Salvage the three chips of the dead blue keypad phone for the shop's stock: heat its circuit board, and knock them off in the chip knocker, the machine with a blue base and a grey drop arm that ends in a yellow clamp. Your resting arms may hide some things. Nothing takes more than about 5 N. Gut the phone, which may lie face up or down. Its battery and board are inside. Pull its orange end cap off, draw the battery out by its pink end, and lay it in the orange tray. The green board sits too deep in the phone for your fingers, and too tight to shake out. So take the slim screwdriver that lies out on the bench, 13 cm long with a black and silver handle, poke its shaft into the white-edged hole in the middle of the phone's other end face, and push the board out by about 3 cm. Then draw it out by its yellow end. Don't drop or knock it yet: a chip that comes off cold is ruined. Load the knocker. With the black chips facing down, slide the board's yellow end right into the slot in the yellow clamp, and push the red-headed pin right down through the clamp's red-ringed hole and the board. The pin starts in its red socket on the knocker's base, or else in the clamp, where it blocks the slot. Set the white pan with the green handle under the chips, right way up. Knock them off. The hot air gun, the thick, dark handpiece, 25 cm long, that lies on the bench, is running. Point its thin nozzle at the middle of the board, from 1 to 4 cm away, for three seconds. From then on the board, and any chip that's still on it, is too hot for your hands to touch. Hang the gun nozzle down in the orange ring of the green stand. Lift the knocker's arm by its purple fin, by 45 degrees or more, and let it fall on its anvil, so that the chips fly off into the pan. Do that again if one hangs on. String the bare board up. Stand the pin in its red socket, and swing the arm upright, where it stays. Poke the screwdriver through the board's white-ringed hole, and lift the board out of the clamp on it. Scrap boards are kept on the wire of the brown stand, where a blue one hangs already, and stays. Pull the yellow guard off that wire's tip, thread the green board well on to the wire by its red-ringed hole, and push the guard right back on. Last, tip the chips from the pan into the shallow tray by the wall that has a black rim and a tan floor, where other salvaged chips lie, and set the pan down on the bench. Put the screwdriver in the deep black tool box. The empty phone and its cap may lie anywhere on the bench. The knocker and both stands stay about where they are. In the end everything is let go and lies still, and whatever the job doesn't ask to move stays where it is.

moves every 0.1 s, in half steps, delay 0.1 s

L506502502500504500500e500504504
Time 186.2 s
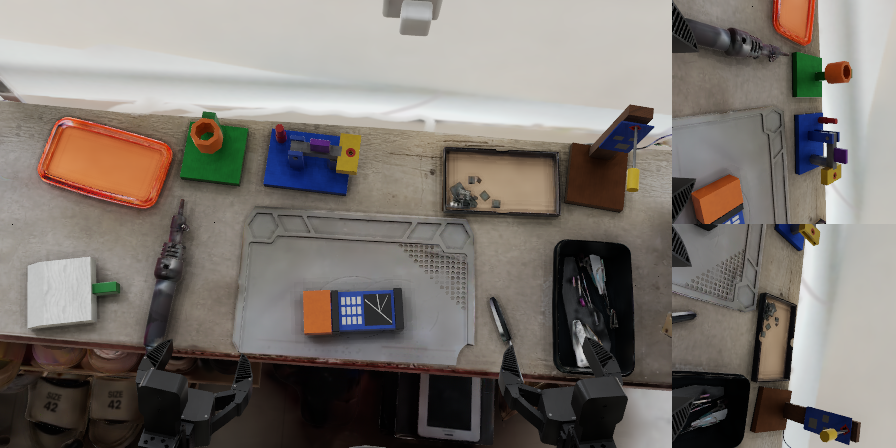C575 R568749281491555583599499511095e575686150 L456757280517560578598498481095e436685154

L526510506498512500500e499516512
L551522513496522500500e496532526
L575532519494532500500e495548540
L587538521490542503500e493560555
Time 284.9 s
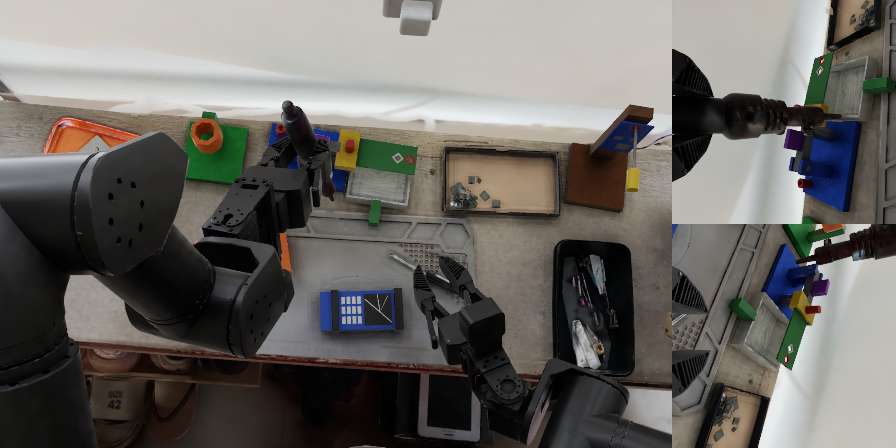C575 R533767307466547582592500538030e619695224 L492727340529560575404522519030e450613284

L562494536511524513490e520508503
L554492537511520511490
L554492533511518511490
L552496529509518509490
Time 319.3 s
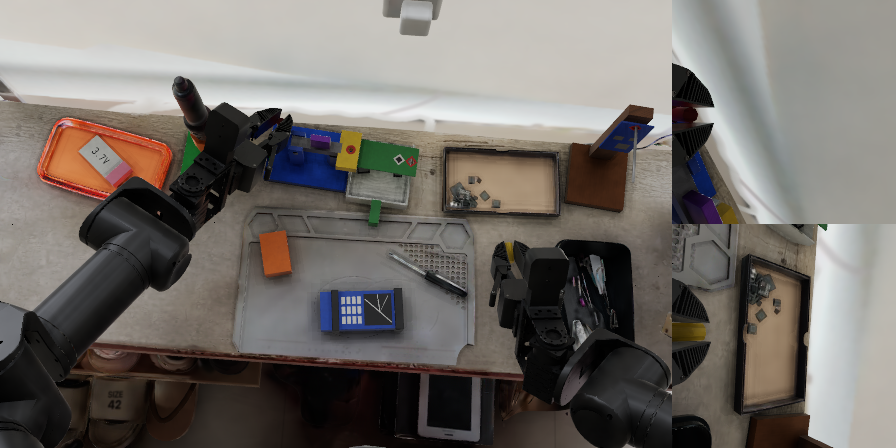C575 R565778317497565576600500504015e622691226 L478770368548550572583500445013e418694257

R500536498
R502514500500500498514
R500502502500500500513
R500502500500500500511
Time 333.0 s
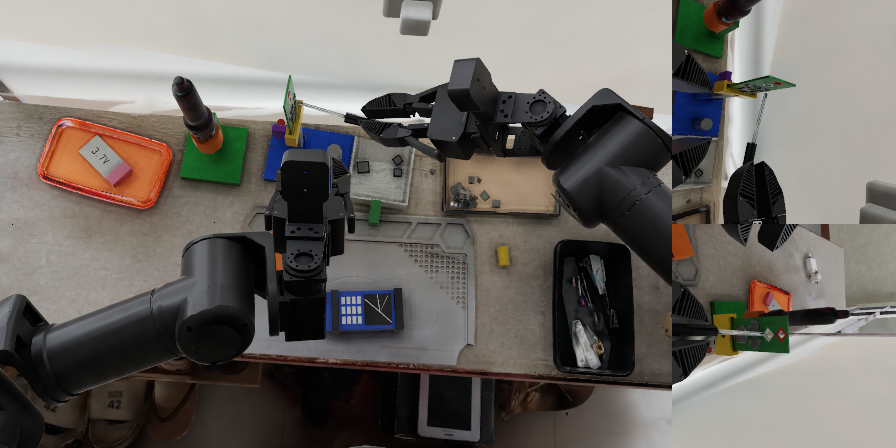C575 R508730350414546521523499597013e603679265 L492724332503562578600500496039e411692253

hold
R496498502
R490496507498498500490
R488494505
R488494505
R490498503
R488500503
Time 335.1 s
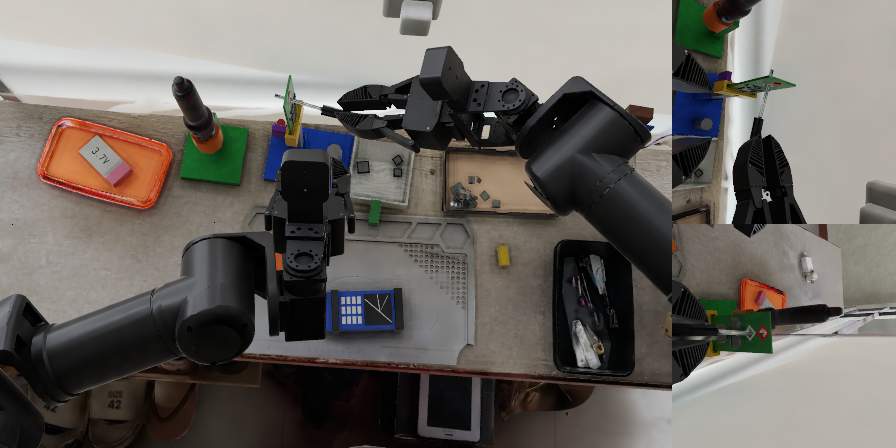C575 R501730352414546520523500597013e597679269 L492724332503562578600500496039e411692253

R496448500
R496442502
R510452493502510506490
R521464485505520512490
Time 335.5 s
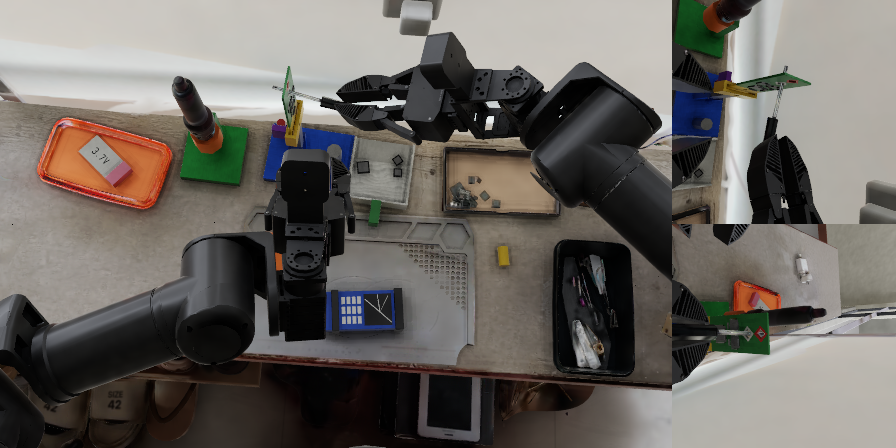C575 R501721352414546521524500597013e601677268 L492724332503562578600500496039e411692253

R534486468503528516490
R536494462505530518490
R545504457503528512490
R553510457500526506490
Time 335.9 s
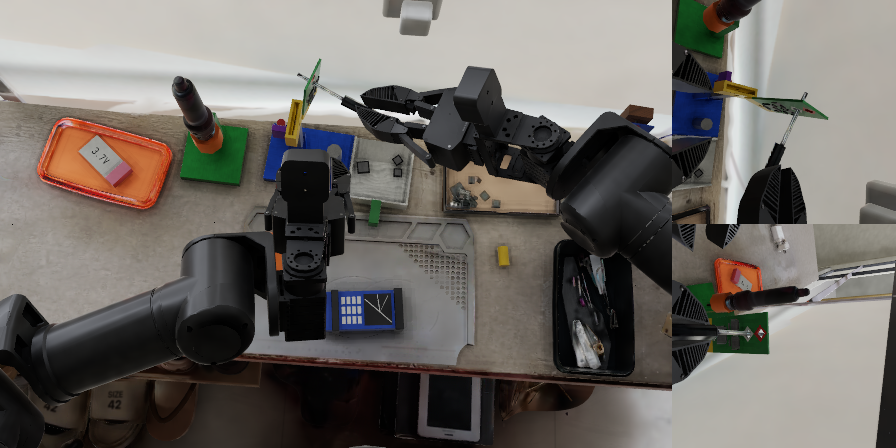C575 R509719348417537541544500590013e612679257 L492724332503562578600500496039e411692253

R548508465500522502490
R548510465500520502490
R552510463500522502490
R558516462500524502490
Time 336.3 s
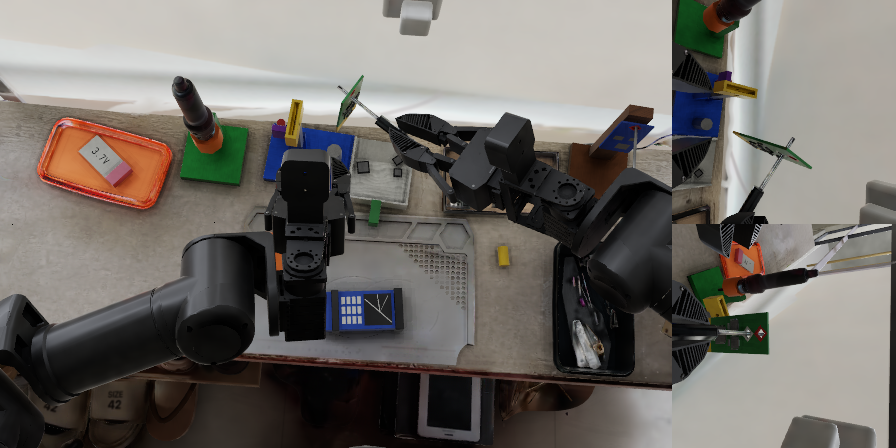C575 R520722342425536555559500581013e622679246 L492724332503562578600500496039e411692253

R554514463500524502490
R558516462498524502490
R554514463498522502490
R556516464498524500490
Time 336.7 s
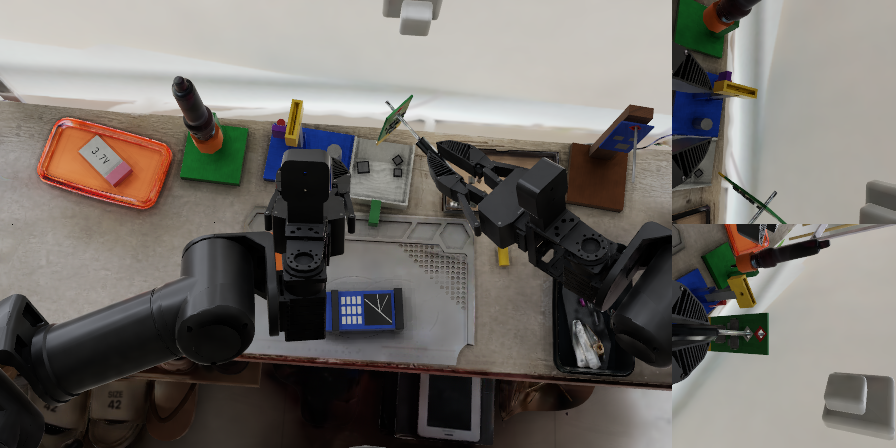C575 R532725335436536568573500568013e629677235 L492724332503562578600500496039e411692253

R558516462500524500490
R556516462500522502490e519490453
R554518463498522500490e517488455
R558516462498524500490
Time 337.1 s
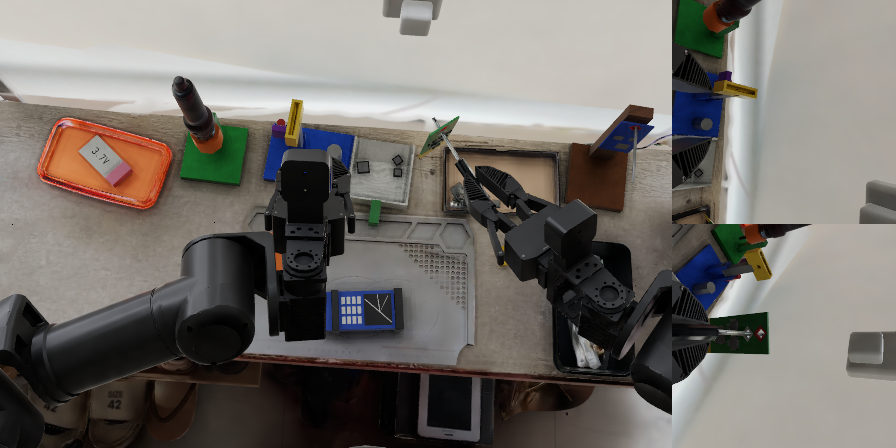C575 R545729328449536578584500555013e633674227 L492724332503562578600500496039e411692253

R556512464498524502490
R556516462496524500490
R556516460496522500490
R554516463496520500490
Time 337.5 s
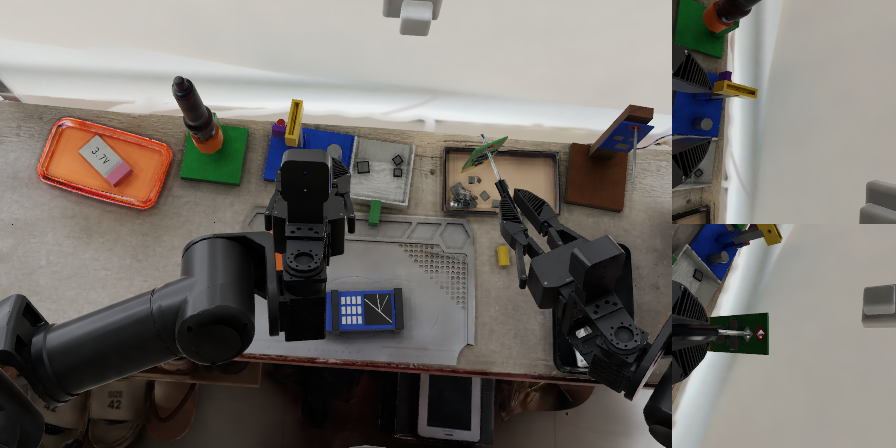C575 R557732322464537586592500538013e636670220 L492724332503562578600500496039e411692253

R556518462494522500490
R556516460494524500490
R552516461494522500490
R554516461494520500490
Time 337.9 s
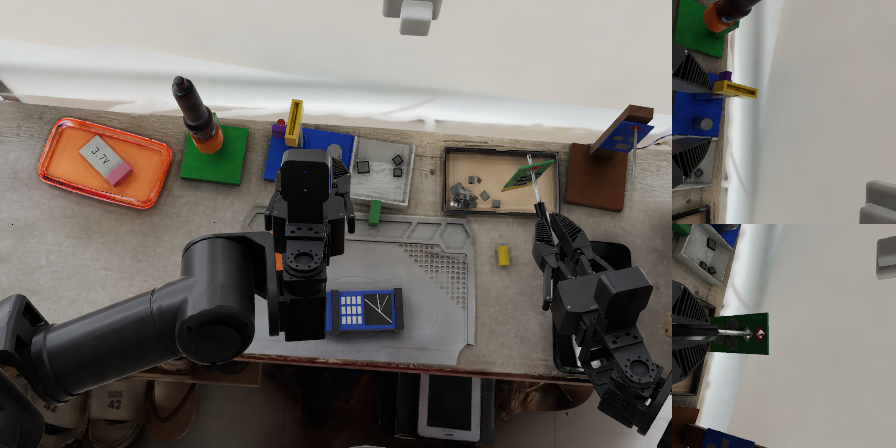C575 R569735315479540589597501522013e638666216 L492724332503562578600500496039e411692253

R558516462494522500490
R556516462492522501490
R554516463492522501490
R558514462494522500490
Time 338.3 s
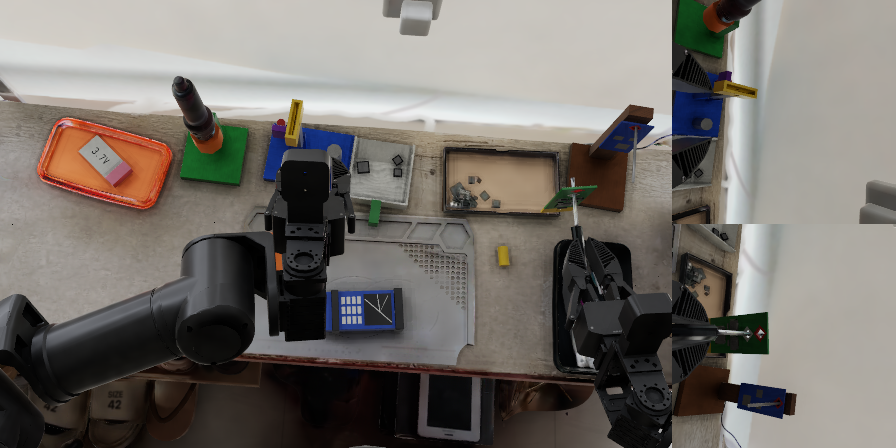C575 R581738308494544590600501506013e640662213 L492724332503562578600500496039e411692253

R554516463494522500490
R551518475496520500490
R541518485496516500490
R538516492496512498490
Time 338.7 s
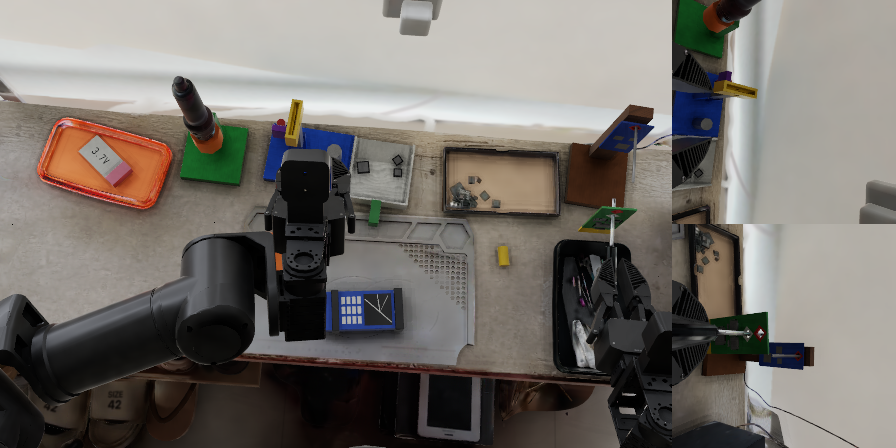C575 R592741302507547588600501492013e640660212 L492724332503562578600500496039e411692253

R520508497498506500490
R510506507
R505506516
R503506520
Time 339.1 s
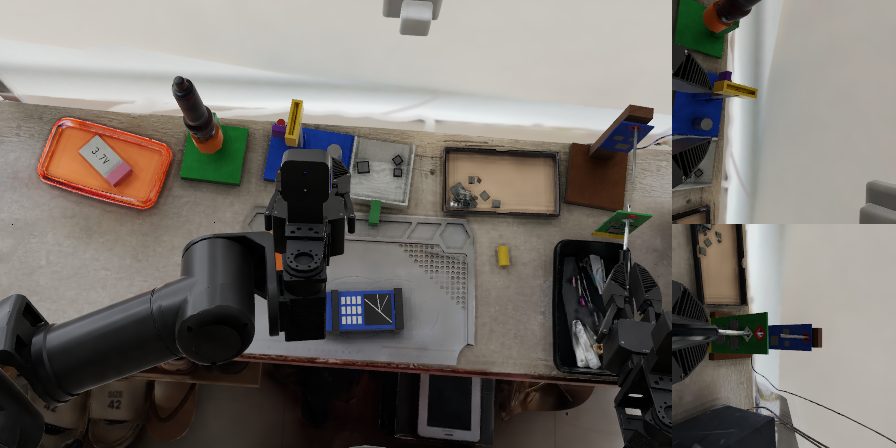C575 R596743302511548587599500488013e640661212 L492724332503562578600500496039e411692253

R503502520
R505502518
R503502518
R503504516
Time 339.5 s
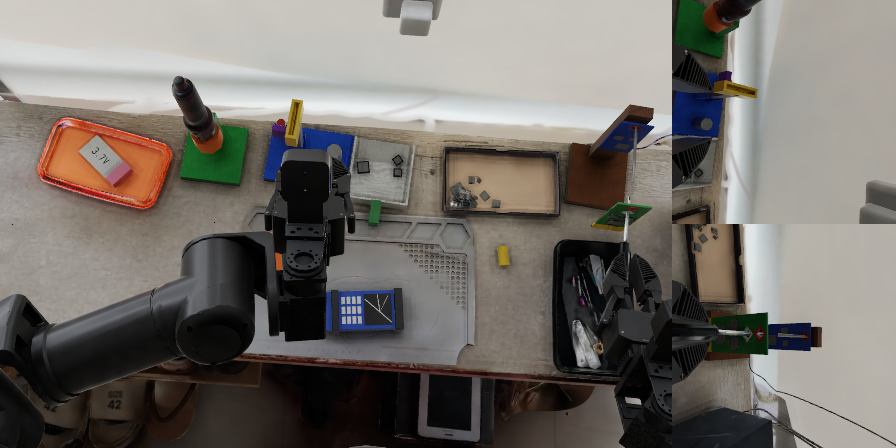C575 R597744305511548587599500488013e640662212 L492724332503562578600500496039e411692253

R501502514
R501498508
R500498504
hold
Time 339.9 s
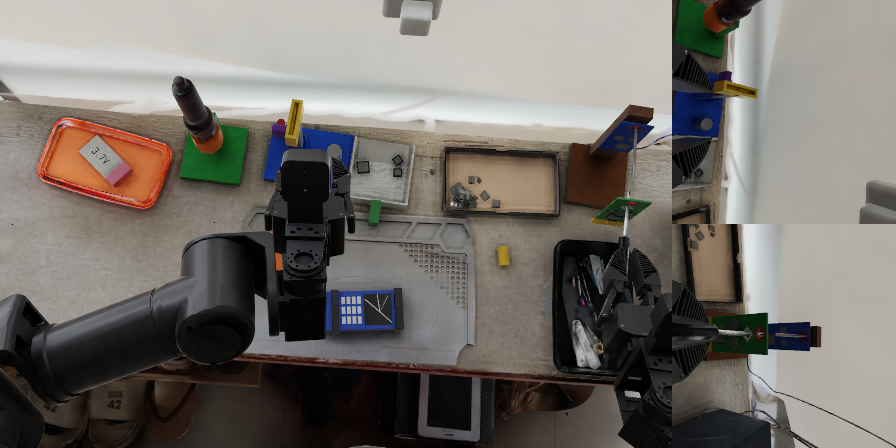C575 R597745307511548587599500488013e639663213 L492724332503562578600500496039e411692253

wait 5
R503500516
R506500532
R506498536
R506498528
R503500522
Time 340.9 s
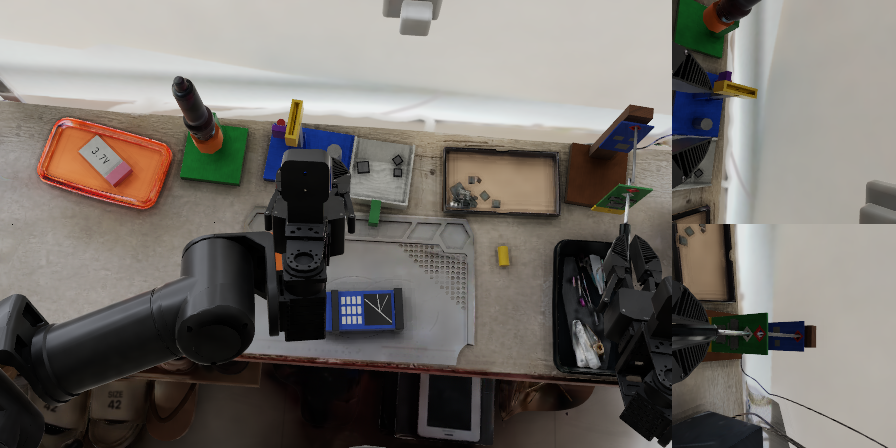C575 R598745312511548587599501488013e639665214 L492724332503562578600500496039e411692253

R503500520
R504500524
R506502530
R506500534
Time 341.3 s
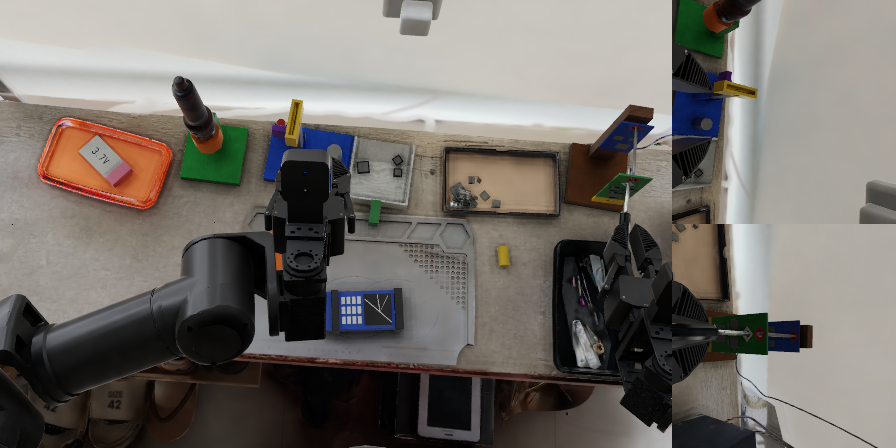C575 R599746316511548587599501488013e638666215 L492724332503562578600500496039e411692253

R508500536
R508500538
R508500538
R506500536
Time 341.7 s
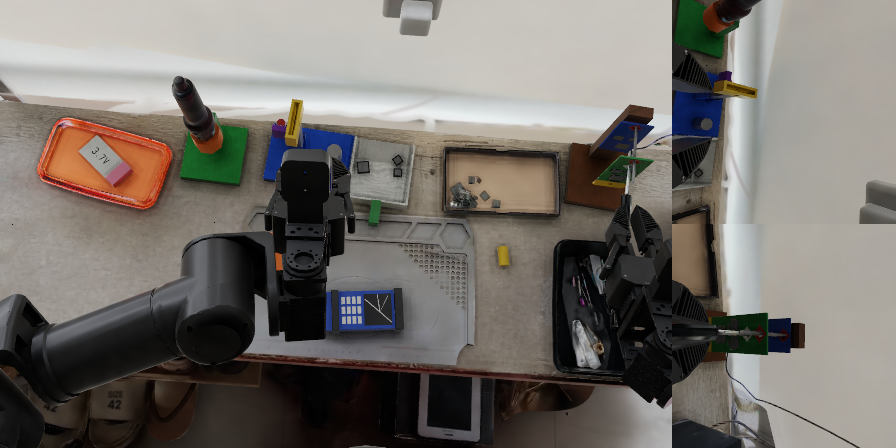C575 R600746323511548587599501488013e637669217 L492724332503562578600500496039e411692253

R506500536
R505506522
R503512510
R500512502
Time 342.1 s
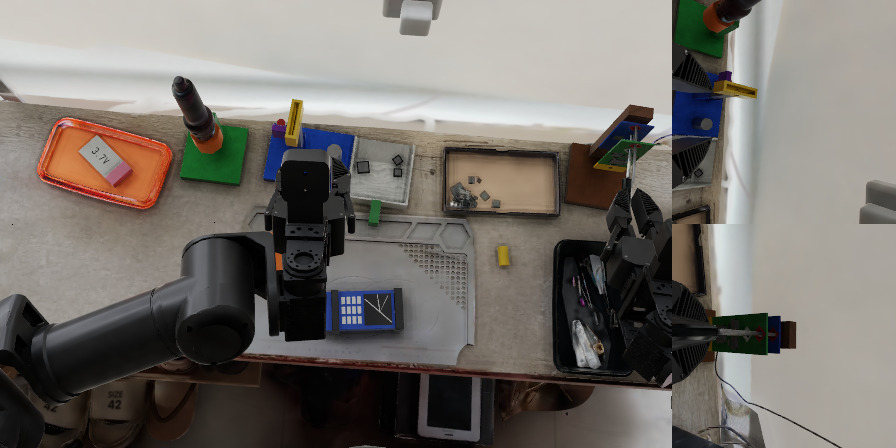C575 R601747329511548587599501487013e636671219 L492724332503562578600500496039e411692253

R500506498
R497502488
R494502476
R494502470
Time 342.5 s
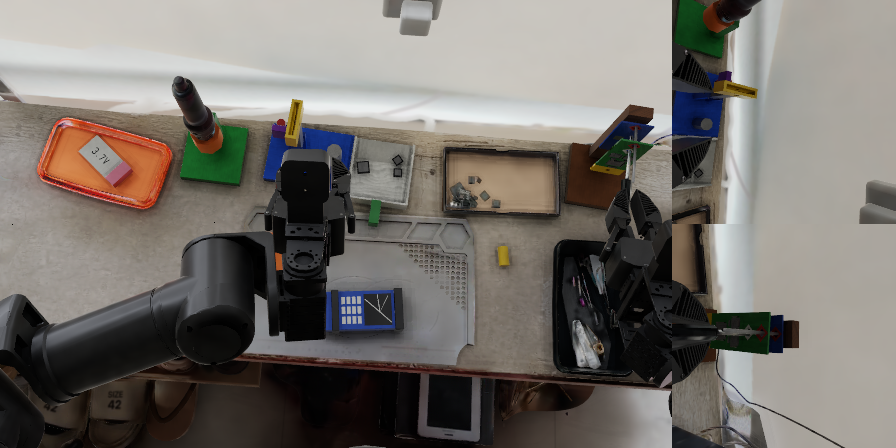C575 R601748328511547587599501487013e636671219 L492724332503562578600500496039e411692253

R494504470
R494502470
R492504468
R492502468
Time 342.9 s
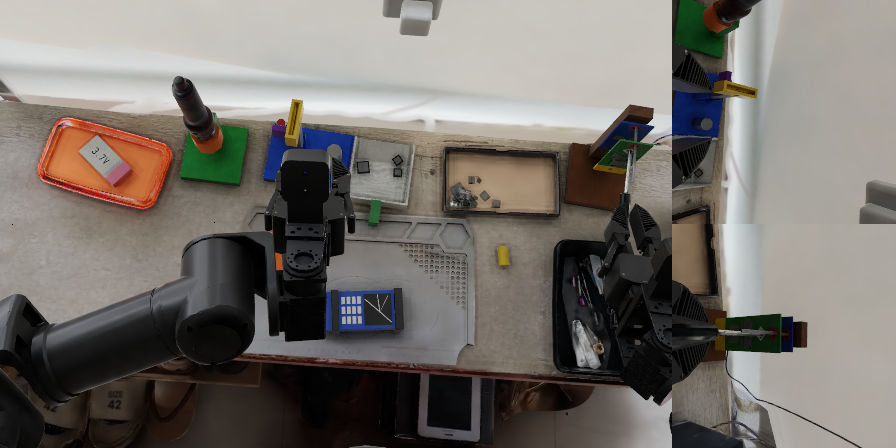C575 R600748323511547587599501487013e637670217 L492724332503562578600500496039e411692253

R494504470
R494502476
R495502478
R495502480
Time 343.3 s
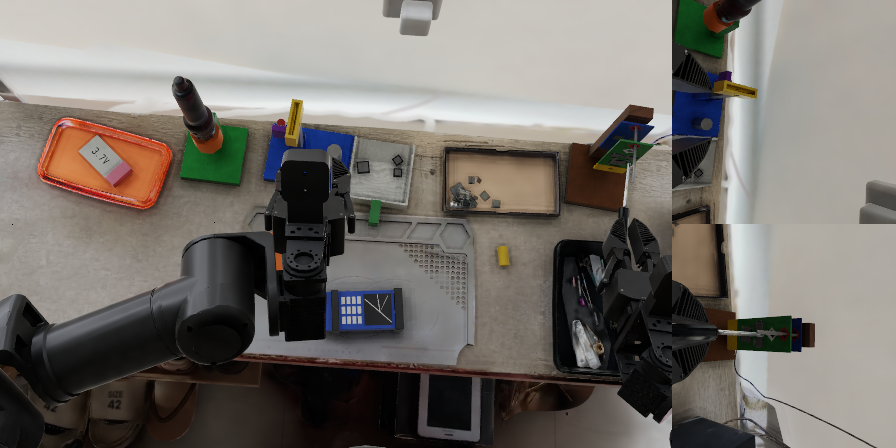C575 R599748318511547587599501487013e637669215 L492724332503562578600500496039e411692253

R497502482
R497502482
R497502482
R497502488
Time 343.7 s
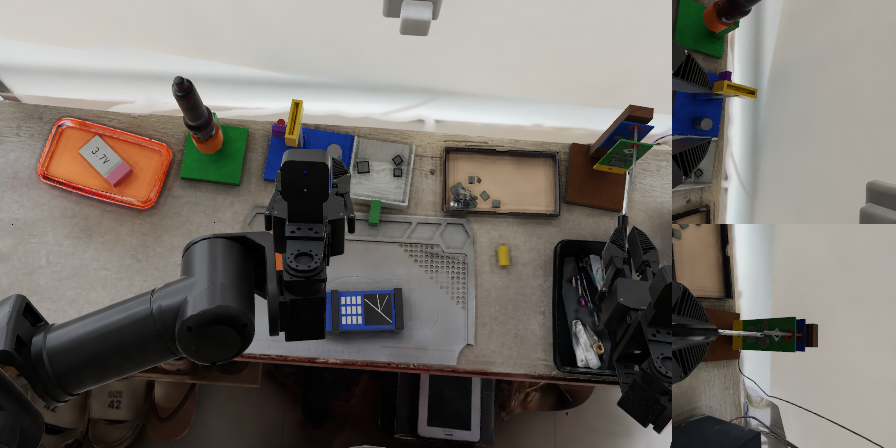C575 R599748315511547587599501487013e638668215 L492724332503562578600500496039e411692253

R498502494
hold
hold
R494502468
R488504439496500500490
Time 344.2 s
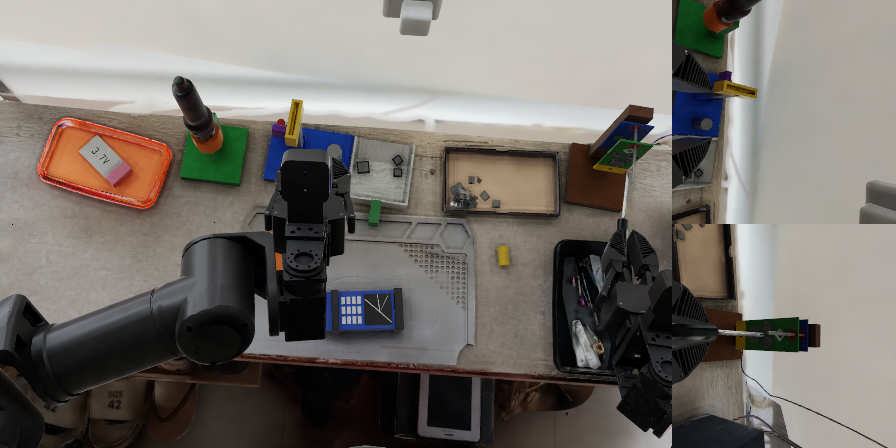C575 R598748313511547588599501487013e638667214 L492724332503562578600500496039e411692253

R486512431494498500490
R486520435488496501490
R488534433478496501490
R490532442478496501490
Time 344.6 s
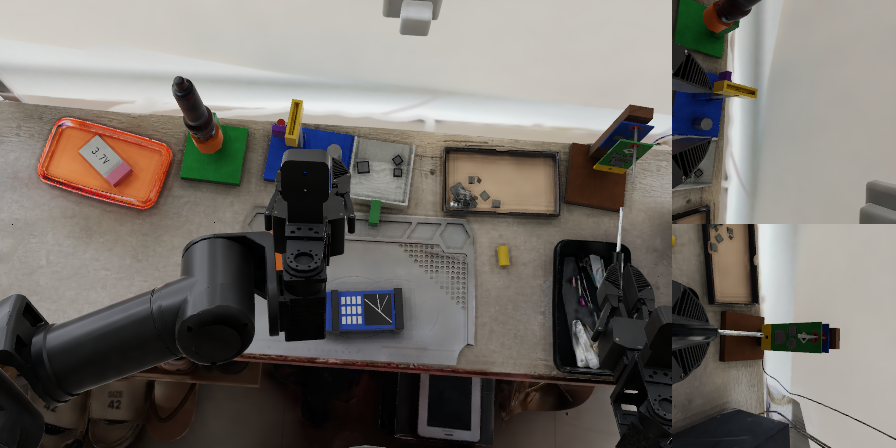C575 R596751301510553585599500489013e639664212 L492724332503562578600500496039e411692253

R488532445480494503490
R488540441478494503490
R491536450480496501490
R494536472488498501490
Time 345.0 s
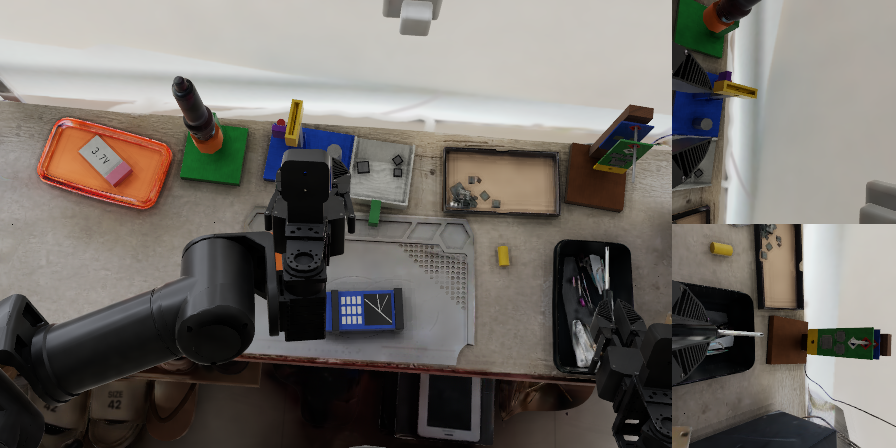C575 R594758290506564576600500492013e640661211 L492724332503562578600500496039e411692253

R497544484494498500490
R499534488
R502530494
R500532500
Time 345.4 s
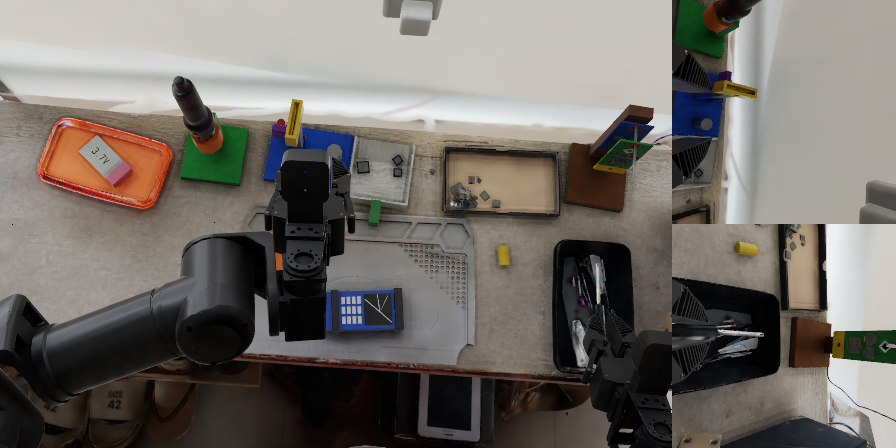C575 R594764287505568574600500493013e639663210 L492724332503562578600500496039e411692253

R500536498
R500522496
R502516496
R500516498
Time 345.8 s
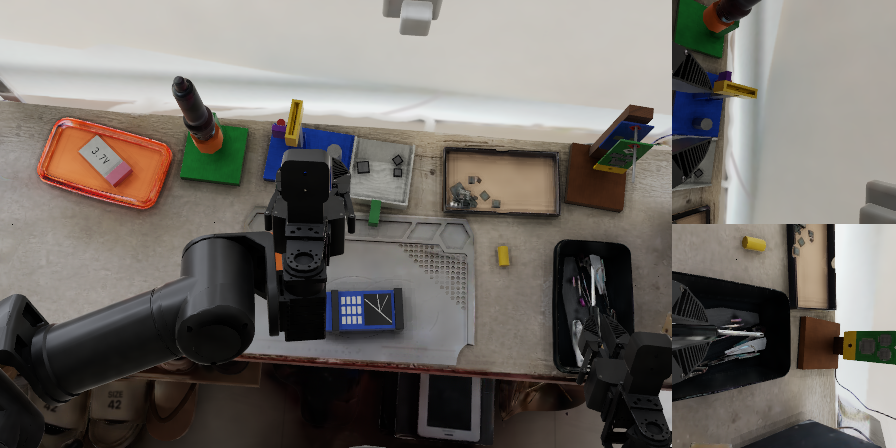C575 R594769287505568573600500493013e638668210 L492724332503562578600500496039e411692253

R500518498
R500518498
R500518498
R500518498
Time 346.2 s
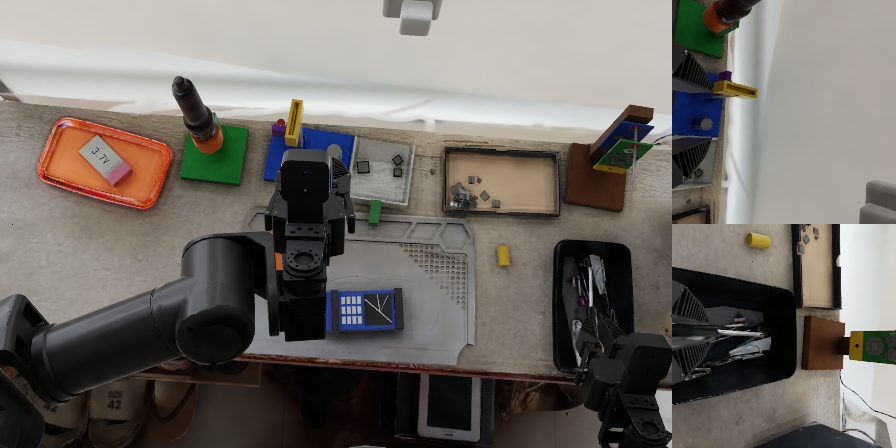C575 R594772287505568573600500493013e637670210 L492724332503562578600500496039e411692253

R500512498
R500506496500500500514
R498502496500500500514
R500502498500500500512
